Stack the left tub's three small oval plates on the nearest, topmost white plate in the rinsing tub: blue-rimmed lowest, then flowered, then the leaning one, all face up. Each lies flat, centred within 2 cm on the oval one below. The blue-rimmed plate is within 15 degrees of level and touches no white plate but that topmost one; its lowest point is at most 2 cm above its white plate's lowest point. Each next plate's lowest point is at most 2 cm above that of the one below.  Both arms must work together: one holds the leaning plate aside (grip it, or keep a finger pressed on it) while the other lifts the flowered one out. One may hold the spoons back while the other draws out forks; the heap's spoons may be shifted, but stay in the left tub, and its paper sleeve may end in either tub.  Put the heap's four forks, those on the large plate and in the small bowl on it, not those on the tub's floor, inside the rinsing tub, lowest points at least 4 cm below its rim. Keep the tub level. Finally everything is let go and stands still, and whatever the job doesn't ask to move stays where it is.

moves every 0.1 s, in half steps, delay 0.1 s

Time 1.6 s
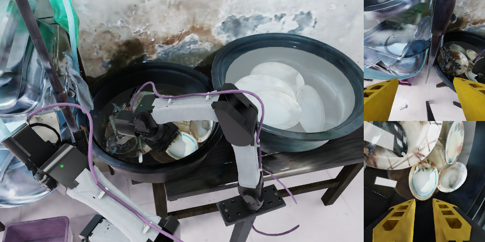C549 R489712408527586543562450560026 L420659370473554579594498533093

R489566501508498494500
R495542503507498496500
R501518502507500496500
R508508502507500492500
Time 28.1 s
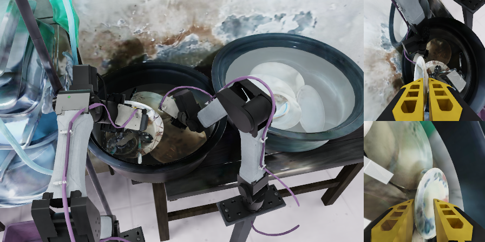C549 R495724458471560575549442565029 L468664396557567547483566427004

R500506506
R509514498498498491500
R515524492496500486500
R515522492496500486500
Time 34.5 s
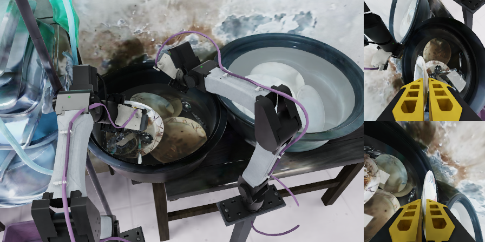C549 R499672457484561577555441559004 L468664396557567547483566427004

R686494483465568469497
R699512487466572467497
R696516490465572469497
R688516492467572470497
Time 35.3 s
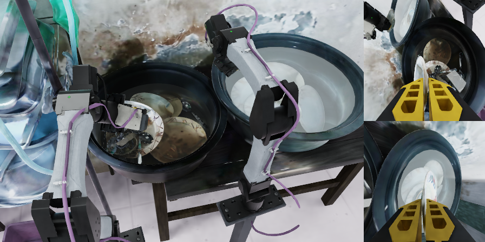C549 R554670461545574550574438525004 L468664396557567547483566427004

R633570478467570472497
R613586476468568474497
R587584473472558475497
R570572472477552479497
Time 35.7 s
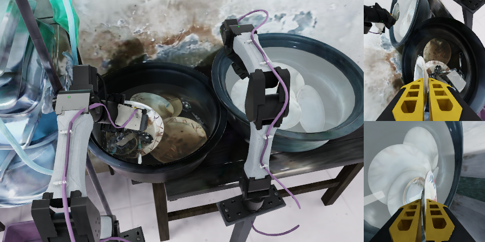C549 R571684462564574522574433508004 L468664396557567547483566427004

R551542473483538480497
R539518472486526483497
R529498473487516486497
R524490474487510488497
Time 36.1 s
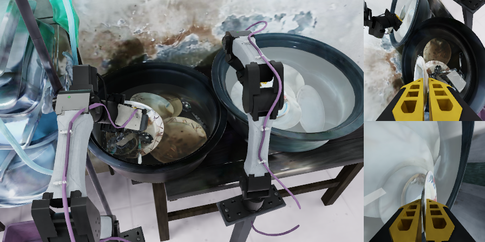C549 R575691462569572511572431499004 L468664396557567547483566427004

R518496480486506490497
R513502485486502490497
R513504485486502490497
R513502483486502492497
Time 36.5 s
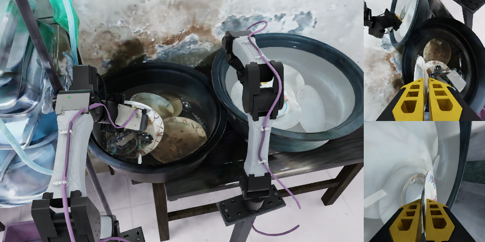C549 R575691462569571511572431497004 L468664396557567547483566427004

R515504484484502491497
R515504484484502491497
R515504484484502491497
R515502484486502492497
R515502484486502492497
R511502482486502492497
R511500482486502492497
R511500482486502492497
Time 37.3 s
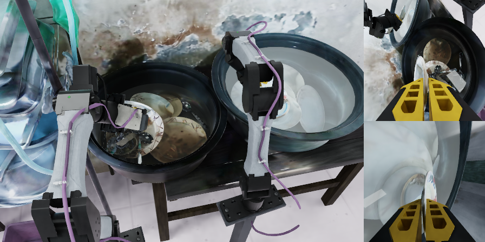C549 R576691462570571511571430497004 L468664396557567547483566427004

R511500482486502492497
R511498482488502492497
R511498482488502492497
R511498482487502494497
R514496481488500490497
R519494478489500488497
R526508474487500488497
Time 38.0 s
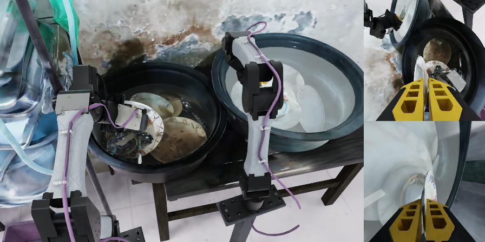C549 R576692462571570511571429497004 L468664396557567547483566427004

R534522470487500488497
R532530468488500490497
R532524470492498491497
R526508476496498493497
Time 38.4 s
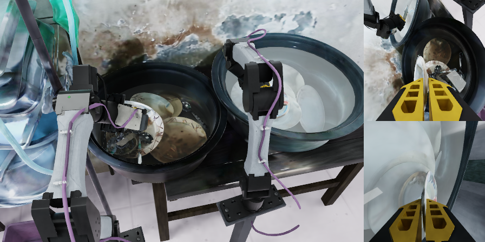C549 R579700459573569507569427501004 L468664396557567547483566427004

R520494481498498491497
R517480486500498492497
R515478484498498493497
R507482481495498496497
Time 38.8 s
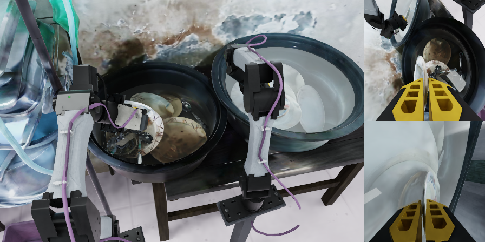C549 R579702459573568508568427500004 L468664396557567547483566427004

R501488482492498498497
R502488480492498498497
R504488480492498498497
R504488478492498498497
R504488478492498498497
R504488478492498498497
R504488478492498498497
R504488478492498498497
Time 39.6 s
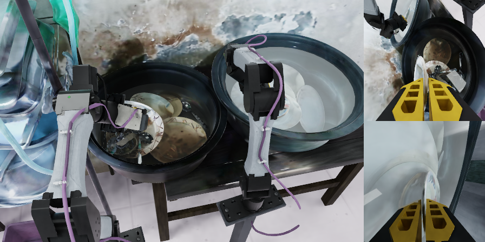C549 R579702459573568509568427500004 L468664396557567547483566427004

R504486480492498498497
R505486483492498498497
R505486483492498498497
R503486482492498498497
R505486483492498498497
R505486483492498498497
R504486480495498496509
R502484478499498498500
R498506477495498496500
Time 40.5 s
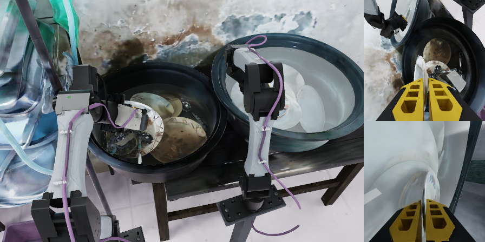C549 R579702459573568508568427500004 L468664396557567547483566427004

R495524480495498496500
R494528486495498496500
R492526485
R493520488
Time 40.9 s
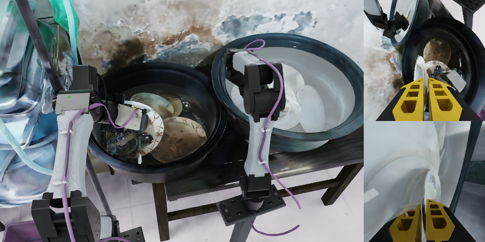C549 R580704457575565509565424501004 L468664396557567547483566427004

R493518488494502505500
R491516489494502507518
R491516489494502507518
R491514489494500507510
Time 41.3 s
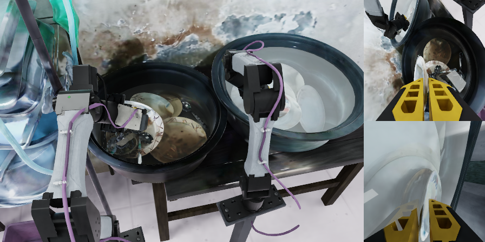C549 R579705457575565509566425501021 L468664396557567547483566427004

R493514490494500505500
R493512488493500504500
R493512488493500504500
R493512488493500504500
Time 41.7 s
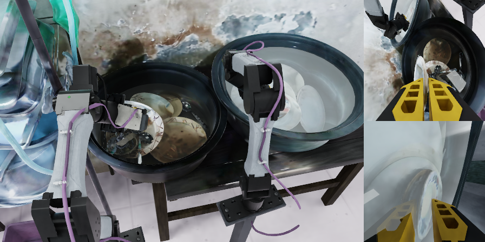C549 R579705457574566509566425500021 L468664396557567547483566427004

R493512488493500504500
R495510488493500504500
R495510488493500504500
R495510488493500502500
R495510488493500502500
R495510488493500502500
R495510488493500502500
R495510488493500502500
R495510488493500502500
R497508489493500502500
R498506491
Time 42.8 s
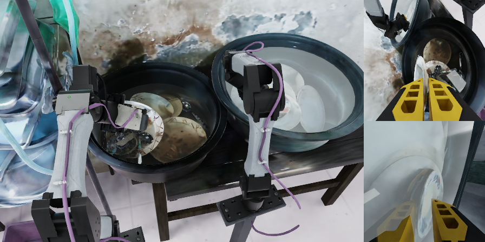C549 R578706457574567509567426501021 L468664396557567547483566427004

R500504492
R500502492
R500502492
R500502492
R500502492
R500502492
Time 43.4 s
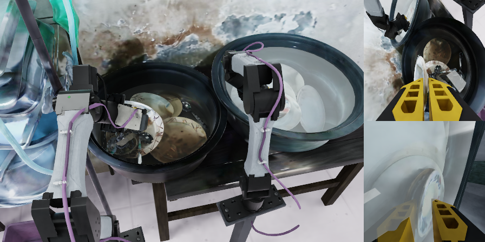C549 R578706457574567509567426501021 L468664396557567547483566427004

R502502492
R502502494
hold
hold
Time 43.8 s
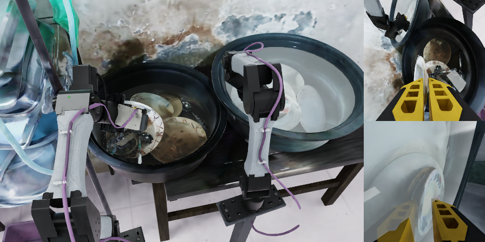C549 R578706456574567508567426502021 L468664396557567547483566427004

hold
R497492495 L509508511501504498497
R492482491494502498500 L517516520501508496497
R477458491497502503500 L540520543509516490497
R464434496504500507500 L559522563517522484497
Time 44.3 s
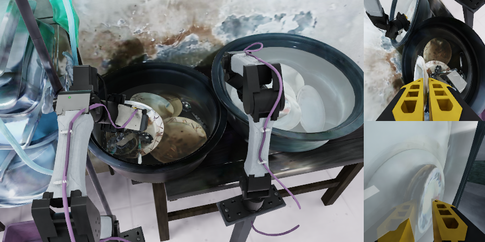C549 R577705454574567505567426505021 L469665397558566547482567428004

R466402501509502526509 L583522587527532479497
R478378496511504543509 L596516601532536474497
R478360489516504561511 L600506608540536470497
R473354480518502574507 L599502606542536469497
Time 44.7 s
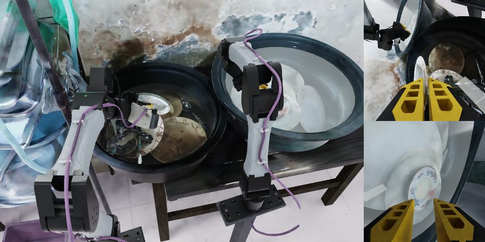C549 R571691457562578509578438499033 L481672409572555542478576439004

R454382464516498582506 L591496595540532470497
R435412458515494585500 L584490585539530472497
R419446462516492590500 L573480571536526475497
R412458474521492592500 L565474563533524478497
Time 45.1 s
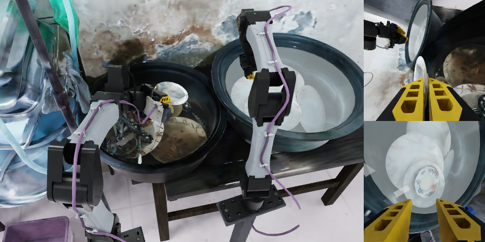C549 R566676453528595516596473492039 L493674422583539539480587455004

R408456480527494593500 L556478552528522481497
R404454479531494594500 L553480547523520484497
R402452478533494595500 L547476541523516486497
R401448488537494596500 L543474537520514487497
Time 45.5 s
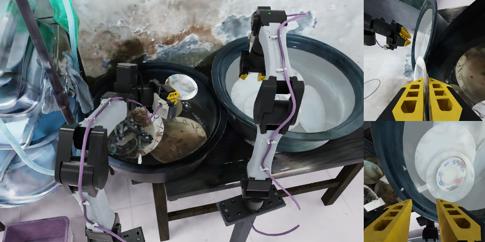C549 R555673445488597521598515490039 L499675429589530535483592465004

R401442496541496597500 L540478534518514487497
R402436499543496596500 L538482534516514488497
R403434505545498596500 L535488529513512489497
R404430510547498597500 L533488524511510491497
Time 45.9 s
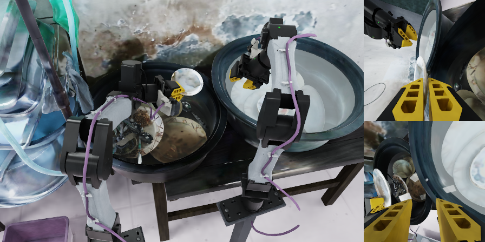C549 R542672440449581530582556489039 L503675433592524532485595472004

R406436523547496591500 L528486518509508492497
R410440537546494584500 L525486515508506494497
R431438543544494565500 L523486515507506496497
R449436539542492548500 L521490514506506495497
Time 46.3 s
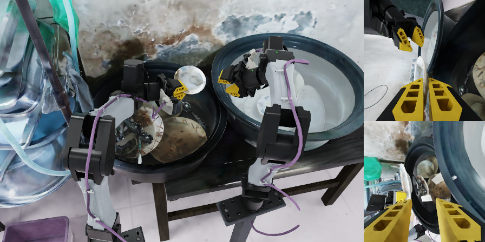C549 R530674440425554538555583490039 L504674434593521530487596475004

R470430533539492530500 L521494514503504497497
R481434522536492521500 L518496511
R487446515530492513500 L512492510
R490462514524492509500 L504488507501500498497
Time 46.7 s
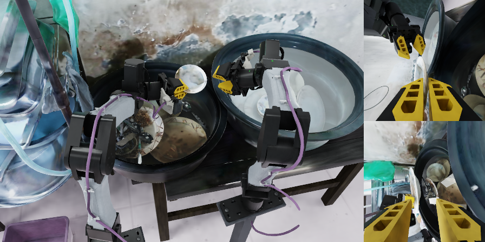C549 R528671444421544542546588494039 L505674434593520530487596476004

R491466510523492507500 L504488507
R491468508521492506500 L506490508
R490468505521492506500 L507490506
R490468505521490506500 L507490506
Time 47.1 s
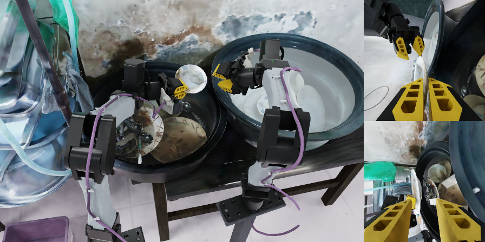C549 R528670444421544543546589494039 L505674434593520529487596476004

R490468505521490506500 L506490508
R490468505521490506500 L507490506
R490468505521490506500 L507490506
R492468506521490506500 L506490508
R492468506521490506500 L507490506
R494472507520492504500 L507490506
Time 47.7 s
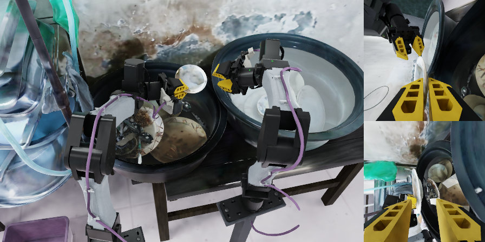C549 R527670444420542542545589496039 L505674434593520529487596476004

R494474507520494502500 L507490506
R496474507520494502500 L506490508
R496474507520494502500 L507490506
R494476505518494503500 L506490508
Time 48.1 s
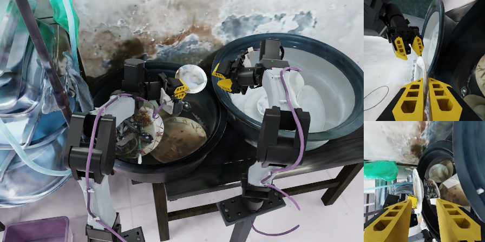C549 R527669444419542542545589496039 L505674434593520529487596476004

R494476505518494503500 L504490507
R494476505518494503500 L504490507
R494476505518494503500 L504490507
R494476505516494503500 L506490508
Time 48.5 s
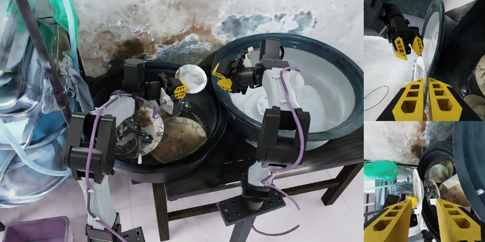C549 R527669444420542542545589497039 L505674434593520529487596476004

R495478503516494503500 L506490508
R495478503516494503500 L505494506
R495478503516494503500 L505498506
R495478503516494503500 L505500506
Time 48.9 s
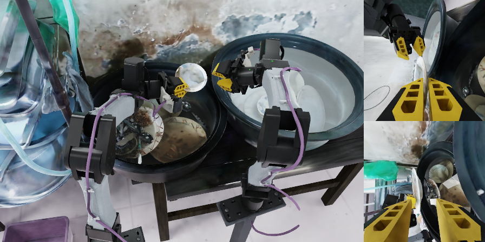C549 R527669444420541542545589497039 L505673435594519530488596477004

R495478503516494503500 L505500506
R495480503514494502500 L505500506
R498484501512496501500 L505500504
R498488501510498501500 L505500506
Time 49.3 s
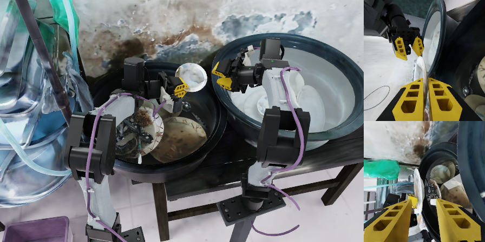C549 R527668445418539542543590501039 L505673435594519530488596477004

R500490500509498498500 L505500506
R500492500506498500500 L505500504
R501492498 L505500504
R501492498 L503502503
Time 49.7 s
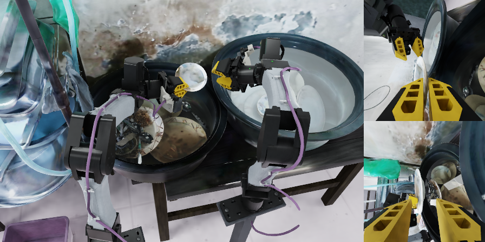C549 R526667445418538542543590503039 L505672435594519530488596477004

R501494498 L503502503
R500494500 L503502503
R500494500 L505502504
R500494500 L503502503
R500494500 L503502503
R500494500 L503502503
R500494500 L503502503
R501494498 L503502503
R501494498 L503502503
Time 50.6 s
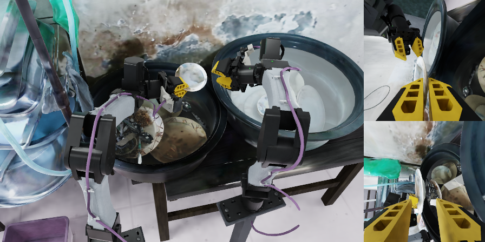C549 R526667445418538543543590504039 L505672435594519530488596476004

R501496498 L503502503
R501496498 L503502503
hold
hold
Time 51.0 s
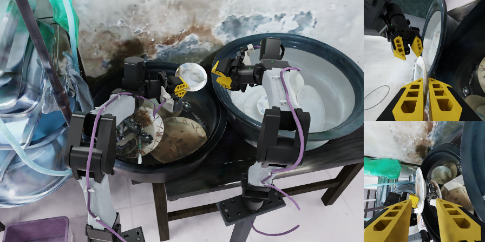C549 R526667445418538543543590504039 L505673435594519530488596476004

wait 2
R498500501
R493502504501498502500
R483508510501498504500
R471516514498496508500
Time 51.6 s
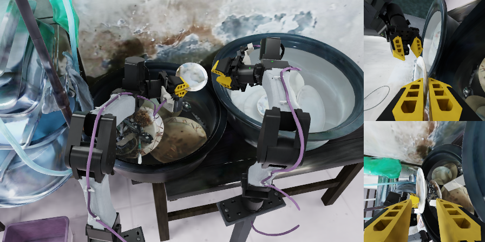C549 R526666445417536543543590507039 L505673435594519529488596476004

R469522520494500505500
R473522528496506501500
R476524533494508500500
R479528536492510498500
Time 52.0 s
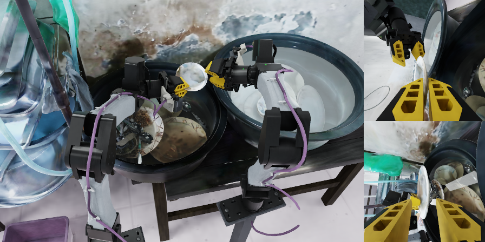C549 R519667446415534540541591510039 L505673435594519529488596476004

R488528534492512498500
R495530532492512498500
R500530527490512497500
R503526524490510497500
